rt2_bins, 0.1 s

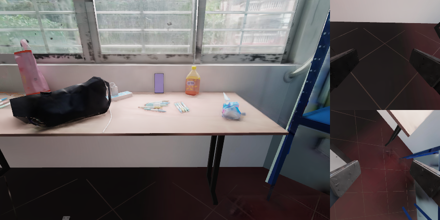R 533 -550 120, 42 15 -89, 68 -70 20, 86. L 566 403 -370, 74 1 -67, 1 -100 0, 86. Base. Head 0 24. Camera 138 -2 379, 91 0 -41, 0 -100 0

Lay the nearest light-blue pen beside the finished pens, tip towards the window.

0 122 145 127 123 141 130 0 128 128 128 128 128 128 0 128 128 128 128 128
